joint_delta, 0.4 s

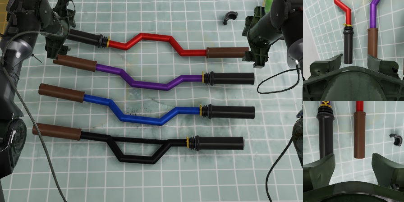R joints 4 122 -113 6 69 95, 495 -245 138, 29 10 -95, 96 -6 28, 59. L joints -8 126 -117 -5 61 -83, 536 218 130, 41 -10 -91, -88 20 -42, 59. Camera 0 8 858, 43 -1 -90, -1 -100 1

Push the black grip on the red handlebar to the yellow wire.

done
